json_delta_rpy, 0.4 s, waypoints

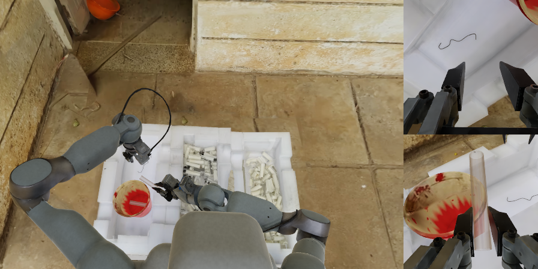R 376 221 293, 29 78 -56, 90 -41 -10, 17. L 499 319 288, 5 8 -100, -75 66 2, 38. Camera -16 37 1503, 47 0 -88, 4 -100 2

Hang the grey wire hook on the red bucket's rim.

{"right": {"position": {"x": -13.7, "y": 58.6, "z": -17.9}, "rotation": {"roll": -3.0, "pitch": -0.9, "yaw": 5.0}, "grip": 0.00}, "left": {"position": {"x": 40.9, "y": 8.9, "z": -34.0}, "rotation": {"roll": 2.1, "pitch": -3.2, "yaw": -17.3}}}
